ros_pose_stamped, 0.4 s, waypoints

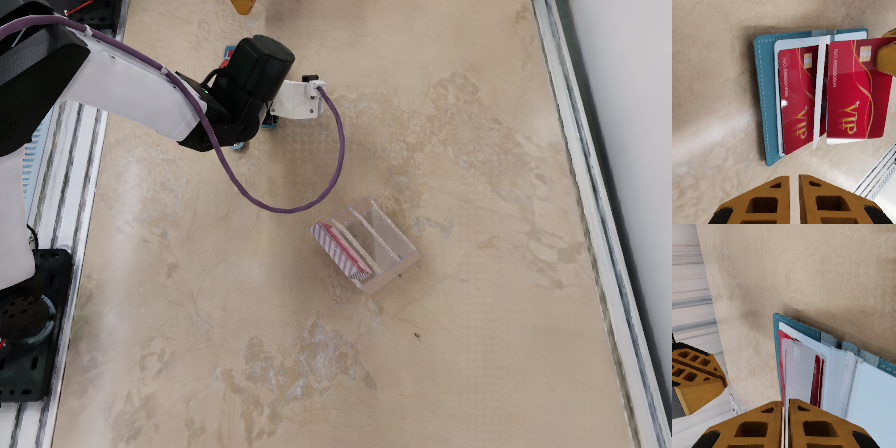R 294 67 54, 10 85 -52, -10 -51 -85, 0. L 258 188 70, -5 -65 -76, -12 -75 65, 0. Camera 382 -537 753, 2 44 -90, 100 -3 1
right_pose: {position: {x: 0.2935, y: 0.0670, z: 0.0542}, orientation: {x: -0.870, y: 0.068, z: -0.021, w: 0.488}}
right_gripper: {position: 0.0003}
left_pose: {position: {x: 0.2583, y: 0.1882, z: 0.0697}, orientation: {x: 0.936, y: -0.067, z: -0.003, w: 0.347}}
left_gripper: {position: 0.0000}

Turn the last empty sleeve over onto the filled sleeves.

right_pose: {position: {x: 0.2951, y: 0.0730, z: 0.0459}, orientation: {x: -0.868, y: 0.064, z: -0.019, w: 0.492}}
right_gripper: {position: 0.0000}
left_pose: {position: {x: 0.2488, y: 0.1839, z: 0.0618}, orientation: {x: 0.933, y: -0.064, z: -0.025, w: 0.354}}
